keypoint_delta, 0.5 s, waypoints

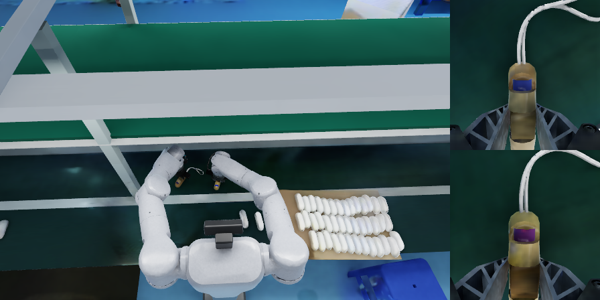R -34 1356 695, -5 99 12, 97 8 -23, 22. L -247 1355 706, 1 100 6, 87 2 -50, 21. Camera 1390, 0 83 55, 100 0 0

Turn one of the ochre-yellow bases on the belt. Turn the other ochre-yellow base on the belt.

R489506495511499510482500493 L486502503482501497509499507
